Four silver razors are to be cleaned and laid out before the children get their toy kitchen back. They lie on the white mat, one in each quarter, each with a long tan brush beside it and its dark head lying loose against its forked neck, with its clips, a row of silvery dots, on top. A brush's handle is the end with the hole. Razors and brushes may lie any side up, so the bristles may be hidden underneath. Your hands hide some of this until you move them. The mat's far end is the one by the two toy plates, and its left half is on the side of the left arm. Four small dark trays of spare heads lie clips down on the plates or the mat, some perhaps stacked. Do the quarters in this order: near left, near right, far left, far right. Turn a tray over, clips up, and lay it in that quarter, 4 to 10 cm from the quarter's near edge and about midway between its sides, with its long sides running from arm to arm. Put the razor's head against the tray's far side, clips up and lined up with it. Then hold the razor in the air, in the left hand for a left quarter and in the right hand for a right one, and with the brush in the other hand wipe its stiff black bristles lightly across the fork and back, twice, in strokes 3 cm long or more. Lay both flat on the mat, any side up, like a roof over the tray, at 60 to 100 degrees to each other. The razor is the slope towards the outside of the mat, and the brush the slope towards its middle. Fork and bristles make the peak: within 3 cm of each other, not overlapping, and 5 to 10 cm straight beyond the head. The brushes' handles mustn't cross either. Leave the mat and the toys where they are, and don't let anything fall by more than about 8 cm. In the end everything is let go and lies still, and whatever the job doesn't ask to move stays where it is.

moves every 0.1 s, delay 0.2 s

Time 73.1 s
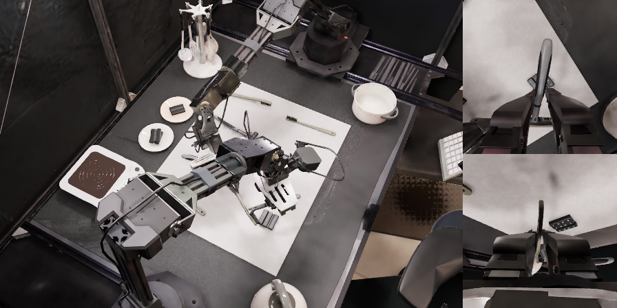C556 R502734376534577446412505452004 L523730368511599500457504590011

R474502520502503502497 L505503490497500500490
R474502520501504502497 L504503491497500500490
R475503519501503502497 L504503491497500500490
R474502520502504502497 L505503490497500500490
R474503520502504502497 L505503490497500500490
R475503520502504502497 L505503490497500500490
R474503520502504502497 L504503491497500500490
R475503519502504501497 L505503491497500499490
R475503519502504501497 L505502491497500499490
R474503519502504502497 L504503491497500500490
R474503520502504502497 L505503491497500500490
R474502520501504502497 L504503491497500500490
R474502519502504502497 L505502491497500500490
R474503520502504501497 L505503491497500500490
R500500500500500500497 L500500500500500500490
R500500500
R498500502
R497500502
R486498507500503502497 L506501495498499499490
R477496512500504503497 L510502493497499498490
R474496514500505503497 L511503491497500497490
R469494518500506503497 L507502488497499497490
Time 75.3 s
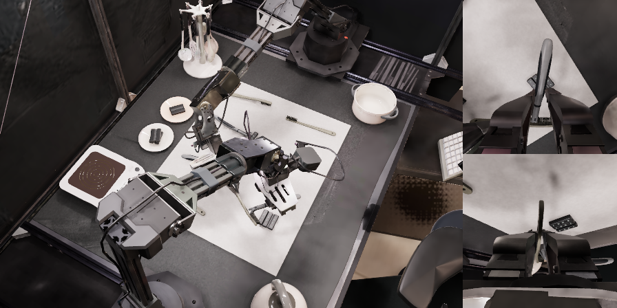C556 R502734376533578446413504452004 L523730368511599500457505590011

R464493522500507504497 L501501484497499498490
R462494522499507504497 L500501485497500499490
R469493524500506503497 L503502487497500499490
R473494525501505502497 L506503489496500499490
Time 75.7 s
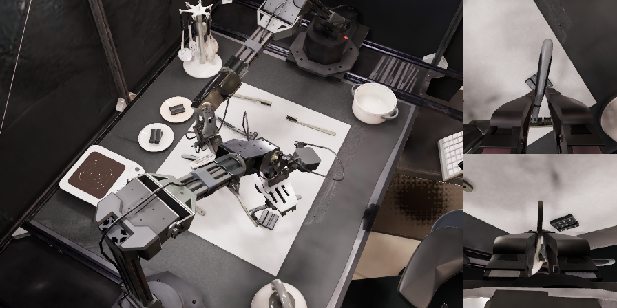C556 R502734375532577445412503452003 L523730367513599500456506590011

R474493525501505502497 L506504490496500499490
R477492524501504502497 L507505490496500499490
R475495523501504502497 L507504490496499500490
R474498520501504502497 L506504490496499500490
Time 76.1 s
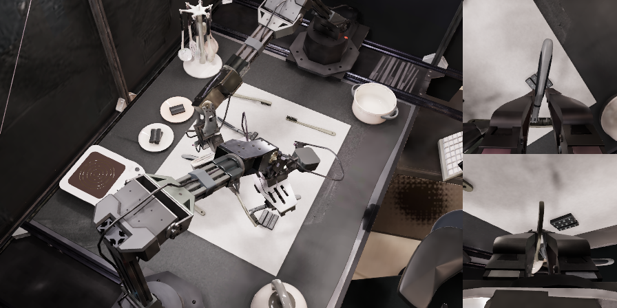C556 R503733376532577445412503453004 L523730367513599500456505590011

R472500519501504502497 L506504489496500500490
R472500520501504502497 L505504489496500500490
R472499520501504502497 L505504489496500500490
R472499520501504502497 L505504489496499500490
R472499520501504502497 L505504489496500500490
R472499520501504502497 L506503489496500500490
R472498519501504502497 L505503489496499500490
R472499520501504502497 L506503489496499500490
R472500520501504502497 L505503489496500500490
R472498519501504502497 L506503489496500500490
R472499520501504502497 L506502489496499499490
R472499520501504502497 L505503489496500500490
R472499519501504502497 L505503489496500500490
R472499520501504502497 L506503489496500499490
R500500500500500500497 L500500500500500500490
R500500500
R497499501
R497499501
R497499502
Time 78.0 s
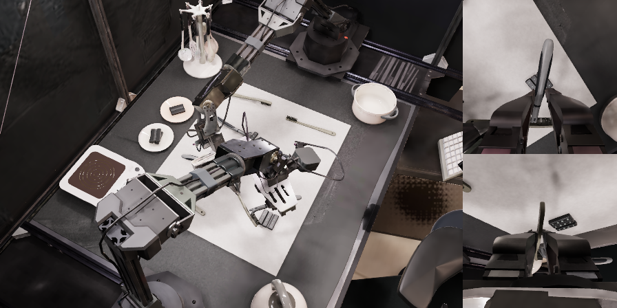C556 R503733376532578446412503453004 L523730367513599500456506590011

R497500502
R499499499
R501499496499499501497
R501498494
R501498492498499502497
R497498492498499502497 L501500502
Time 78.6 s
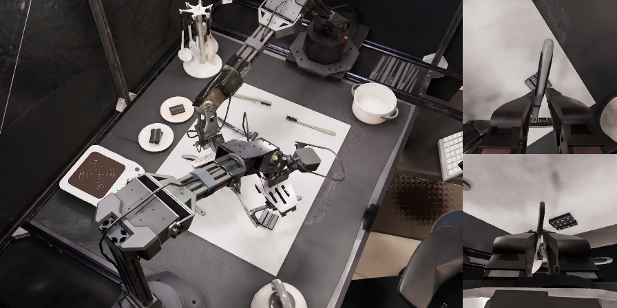C556 R503733375532577446412503452004 L524730367513599499456506590011

R494498492498500502497 L502500504
R494498493 L502501504501501500490
R493499494498500502497 L504499506
R490497494497501502497 L506498508
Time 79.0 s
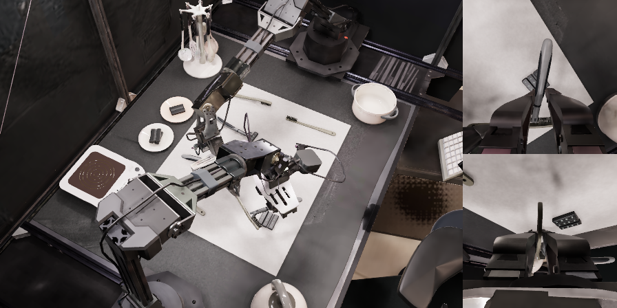C556 R503733373532577445413501451003 L524731366512599498456507590011

R489498494497502502497 L507498510
R488497495497502502497 L509496511503501498490
R490498497498502502497 L507496511503501498491
R492498498 L504495512503500498491
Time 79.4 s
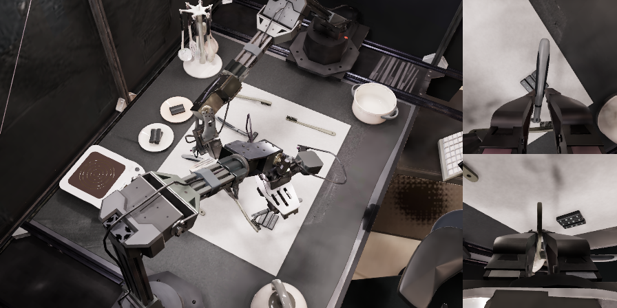C556 R501733372531577444413499451003 L525732365512599497457508590010

R499498496 L501495514503500499491
R501498496 L500495514504500499491
R502498495 L500495514504500499491
R503498496 L500495513504500499491
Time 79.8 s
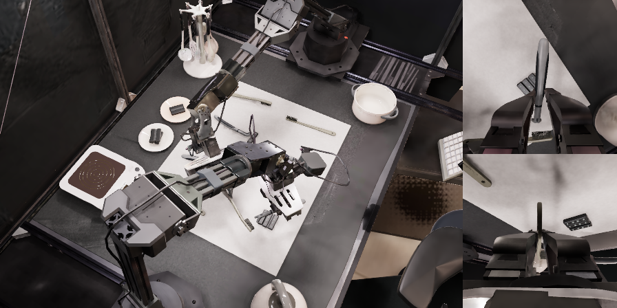C556 R498733372529577443412498452003 L526732365512599496457509590010

R503499496 L499496510
R503499497 L499497508
R502498498 L498498506
R503500498 L499499504
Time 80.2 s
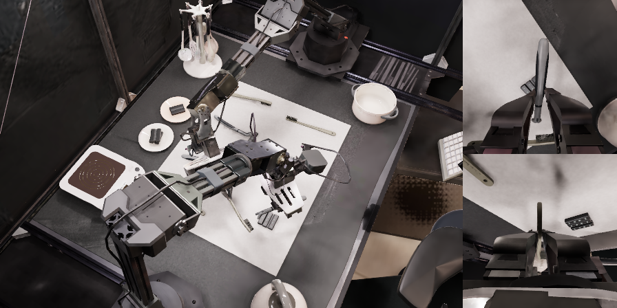C556 R498733372529577443412498453003 L527731367513599499458506590010

R502499498
R503500499
hold
hold
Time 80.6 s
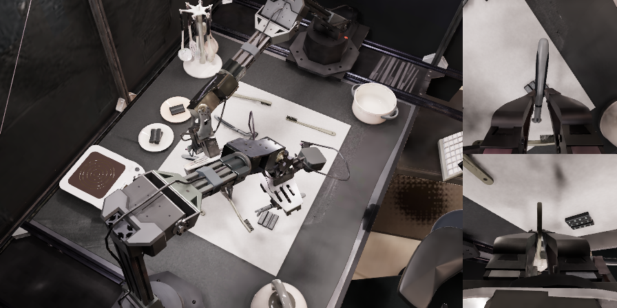C556 R498733372529577443412497453003 L527730368513599500457506590010

hold
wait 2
R493498511500502495497 L491501504498498503491
R487497522500504491497 L483501510497497506491
R481504532502507489497 L480501508498496505491
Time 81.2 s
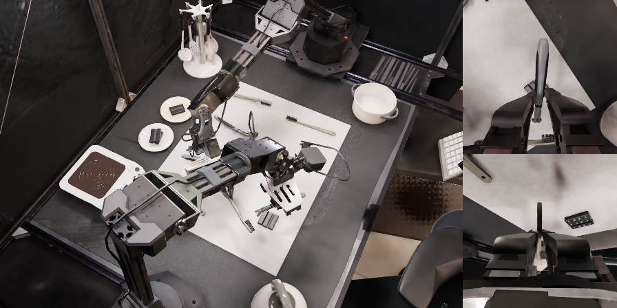C556 R499733371530576442412498453003 L526730368512599500457506590010

R475510537503508489497 L483500503499496503491
R478509533503507490497 L488500498499497502491
R485506523502505493497 L491500496
R491502520502504493497 L494501497
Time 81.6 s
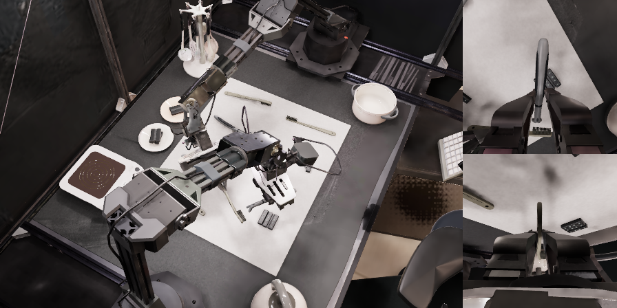C556 R493735381535573442409511459003 L521730371508600498454505589010

R494501519501504493497 L496503499
R495500518501504494497 L498503498
R497496514501503496497 L498503499
R501493509 L498503498
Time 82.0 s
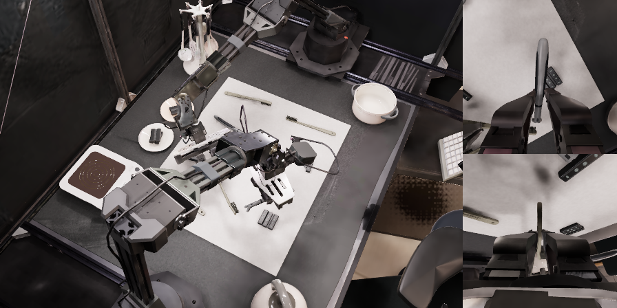C556 R492737386538572442409518462003 L520730371508600498454505589010

R506491505501500499497 L498503498
R505491505 L498503498
R503496503 L498502498
R501500501 L498502498
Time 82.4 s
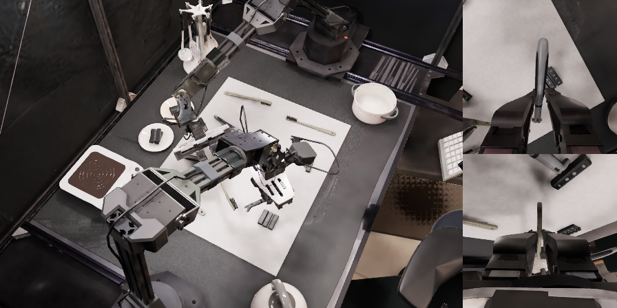C556 R492736388539572442409519463003 L520730371508600498454505589010

R500502500 L498502498
L498502498
L498502498
R502501500
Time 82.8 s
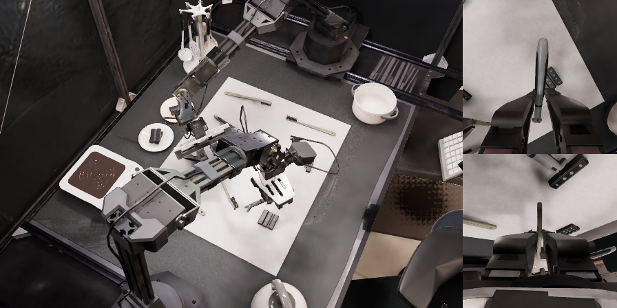C556 R492736388539572442409519463003 L520731371507600498453505588010

hold
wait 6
R503499493500498500497
R505498486499497501497
R507494488498497502497
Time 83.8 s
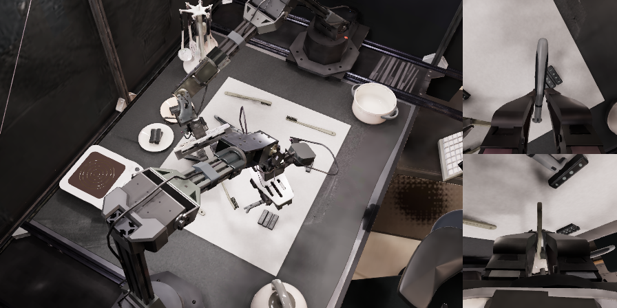C556 R493736388539572442409520463003 L520731371507600498453505588010

R508491493
R508490500499499501497
R508490505500499499497
R507491498499498501497
